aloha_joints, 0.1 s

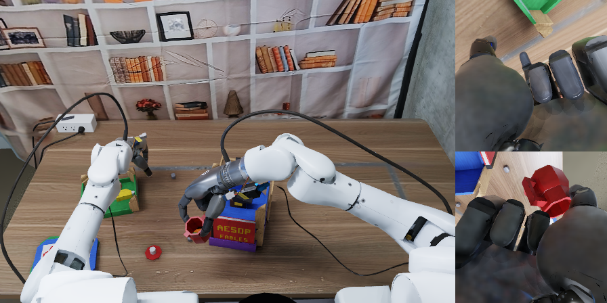R joints -15 -39 -55 -132 -21 -20 60, 354 105 227, -28 8 -96, -78 -60 18, 42, tips -63 -139 232, -64 -196 232, -28 -136 138, -7 -141 132, 7 -152 120. L joints 30 32 21 -81 60 7 -37, 682 290 88, 0 2 -100, 93 36 0, 41, tips -68 142 222, -67 192 221, -32 148 126, -15 158 120, 5 162 111. Camera -182 47 963, 73 -2 -68, -4 -100 -1
[0.523, 0.551, 0.368, -1.416, 1.053, 0.126, -0.640, 0.43, -0.068, 0.142, 0.222, -0.067, 0.192, 0.221, -0.032, 0.148, 0.126, -0.015, 0.158, 0.120, 0.005, 0.162, 0.111, -0.264, -0.674, -0.957, -2.300, -0.365, -0.349, 1.045, 0.44, -0.063, -0.139, 0.232, -0.064, -0.196, 0.232, -0.028, -0.136, 0.138, -0.007, -0.141, 0.132, 0.007, -0.152, 0.120]

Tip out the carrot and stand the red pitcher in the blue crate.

[0.505, 0.507, 0.385, -1.366, 1.059, 0.143, -0.604, 0.50, -0.068, 0.141, 0.222, -0.068, 0.193, 0.221, -0.032, 0.148, 0.125, -0.015, 0.158, 0.120, 0.005, 0.162, 0.111, -0.238, -0.714, -0.925, -2.306, -0.340, -0.301, 1.068, 0.19, -0.063, -0.139, 0.232, -0.064, -0.196, 0.232, -0.028, -0.136, 0.138, -0.007, -0.141, 0.132, 0.007, -0.152, 0.120]
